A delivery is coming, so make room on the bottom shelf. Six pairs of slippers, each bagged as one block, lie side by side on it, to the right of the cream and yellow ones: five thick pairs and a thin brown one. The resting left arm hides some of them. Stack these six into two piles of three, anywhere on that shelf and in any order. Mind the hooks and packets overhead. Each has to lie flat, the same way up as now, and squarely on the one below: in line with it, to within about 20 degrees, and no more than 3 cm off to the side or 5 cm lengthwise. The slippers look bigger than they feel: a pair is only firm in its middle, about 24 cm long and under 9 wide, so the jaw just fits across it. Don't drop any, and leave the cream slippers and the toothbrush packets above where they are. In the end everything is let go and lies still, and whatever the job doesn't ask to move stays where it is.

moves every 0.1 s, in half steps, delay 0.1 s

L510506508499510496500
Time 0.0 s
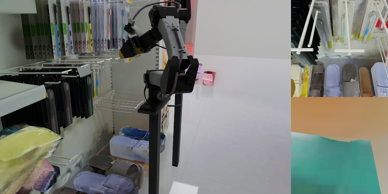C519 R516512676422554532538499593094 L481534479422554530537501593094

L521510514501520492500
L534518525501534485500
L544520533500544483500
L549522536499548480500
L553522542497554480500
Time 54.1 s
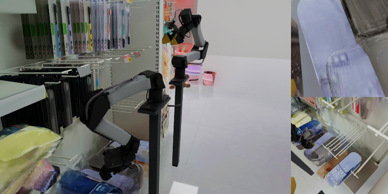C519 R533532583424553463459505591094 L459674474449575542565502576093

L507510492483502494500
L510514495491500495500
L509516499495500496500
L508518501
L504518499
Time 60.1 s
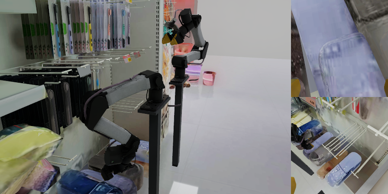C519 R533532583424553463459505591094 L461677473454582535568507573087

L487516493
L489520494
L491526495
L496522501
L497516501
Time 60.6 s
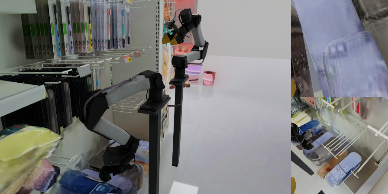C519 R533532583424553463459505591094 L460678472454582533567508573093

L496512501
L494510498
L494510498
L496510499
L498508499
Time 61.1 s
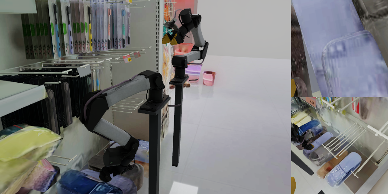C519 R533532583424553463459505591094 L460679472454582533567508574093

L498504499
L498502499
hold
hold
hold
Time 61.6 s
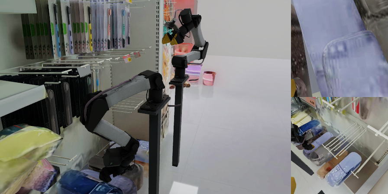C519 R533532583424553463459505591094 L460680472453582533566509574093

hold
L499500510502504505460
L498500518507508509460
L497498531511512510460
L495496537516516514460
L494494540517518517460
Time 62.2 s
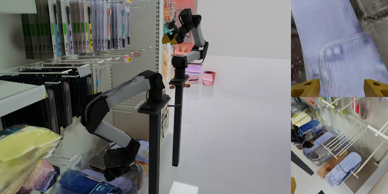C519 R533532583424553463459505591094 L460681474452580535568509573033

L492492542517518519477
L497506533514514515500
L496518522509510510500
L498528512506506506500
L499532510505506504500
